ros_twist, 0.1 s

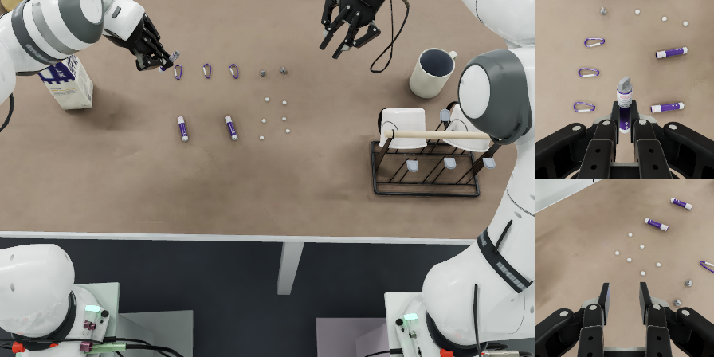R 535 -159 151, -56 51 -65, 67 74 1, 33. L 490 190 158, 9 -43 -90, -99 -16 -2, 12. Camera -146 -27 998, 40 0 -91, 2 -100 1

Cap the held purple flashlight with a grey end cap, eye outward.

right_twist: {linear: {x: 0.001, y: 0.008, z: -0.001}, angular: {x: 0.00, y: 0.00, z: 0.00}}
right_gripper: {position: 0.032}
left_twist: {linear: {x: 0.056, y: 0.089, z: -0.086}, angular: {x: 0.54, y: 0.14, z: 0.11}}
left_gripper: {position: 0.000}
